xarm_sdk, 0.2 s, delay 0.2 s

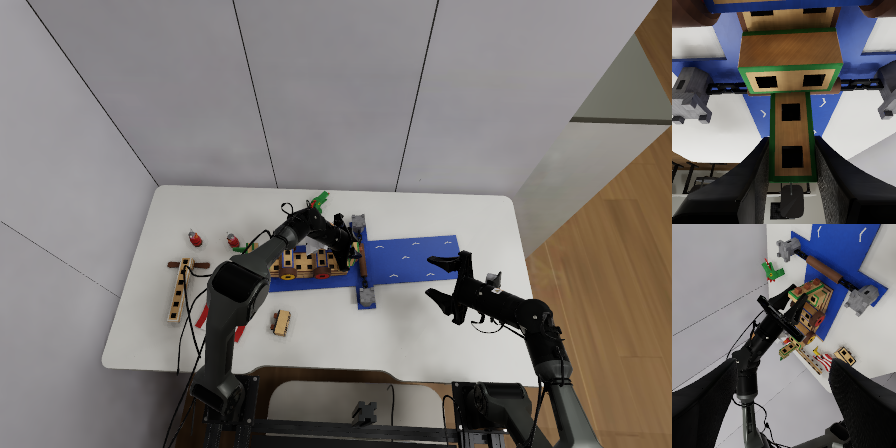R 233 -164 285, 56 66 -50, -64 -4 -76, 74. L 377 -1 110, 6 -58 -81, 99 10 0, 31. Camera -82 42 1089, 48 1 -88, 2 -100 0
right.set_servo_cartesian([233.3, -164.3, 285.1, -123.3, 23.9, -55.0])
right.set_gripper_position(631)
left.set_servo_cartesian([377.1, -0.7, 110.3, -179.9, 35.5, 96.0])
left.set_gripper_position(265)

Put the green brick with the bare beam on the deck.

right.set_servo_cartesian([233.3, -164.2, 285.0, -123.3, 23.9, -54.9])
right.set_gripper_position(634)
left.set_servo_cartesian([377.9, 0.1, 113.0, -179.9, 36.5, 96.4])
left.set_gripper_position(147)
